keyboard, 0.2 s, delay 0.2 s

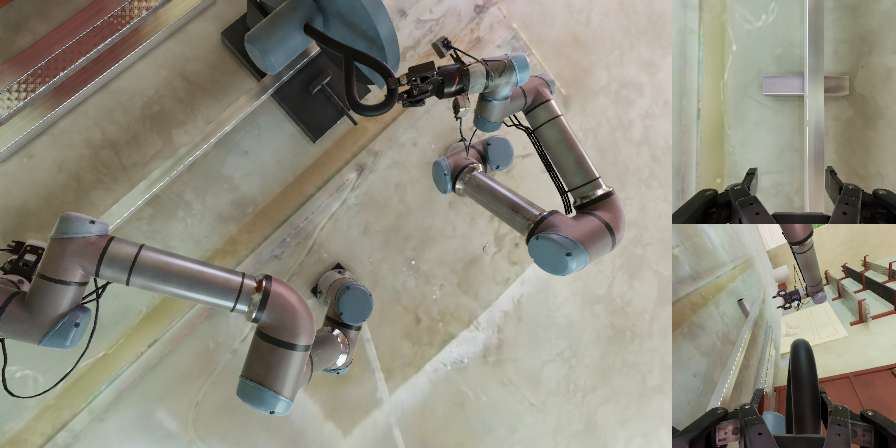R 333 844 310, -96 20 -17, -24 -93 26, 58. L -410 989 -129, 0 100 0, -69 0 73, 71. Camera 1287, 23 97 0, 97 -23 0

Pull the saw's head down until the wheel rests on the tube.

R> d3 f9 s3 i1 j1 x1
